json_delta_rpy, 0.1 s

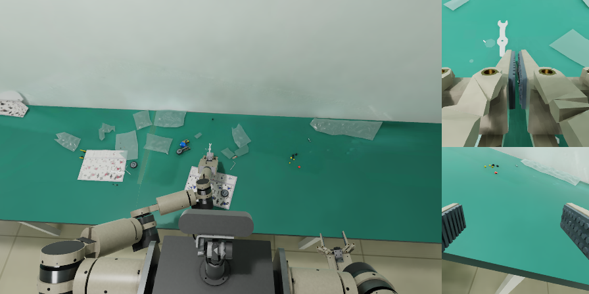R 226 -454 118, 94 -1 -35, 9 -95 29, 76. L 597 59 31, 74 -4 -67, -5 -100 0, 2. Camera -28 -13 1274, 48 2 -88, 5 -100 0

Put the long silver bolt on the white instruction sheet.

{"left": {"position": {"x": -19.2, "y": 1.9, "z": 6.8}, "rotation": {"roll": 0.3, "pitch": 0.1, "yaw": -2.4}, "grip": 0.00}}
